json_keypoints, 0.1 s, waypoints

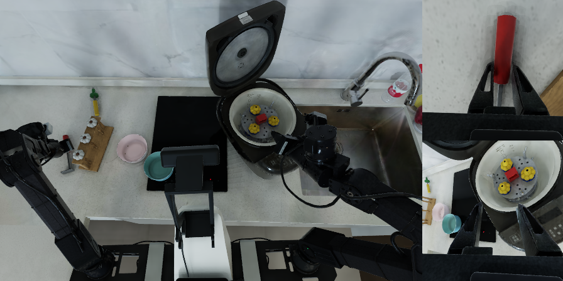R 282 -243 512, 76 23 -61, -6 -91 -41, 46. L 381 538 228, 42 10 -90, 37 -93 7, 21. Camera 20 -43 1116, 39 0 -92, -3 -100 -1
{"right": {"points": [190.6, -271.1, 585.5, 283.3, -213.3, 526.0, 279.7, -273.1, 498.6]}, "left": {"points": [330.3, 525.6, 336.6, 388.0, 519.1, 229.7, 373.0, 556.8, 227.0]}}

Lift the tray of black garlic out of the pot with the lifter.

{"right": {"points": [225.2, -230.8, 592.8, 314.8, -170.6, 531.1, 309.7, -228.2, 501.6]}, "left": {"points": [332.6, 523.5, 380.0, 387.0, 527.7, 272.6, 379.6, 546.2, 271.5]}}
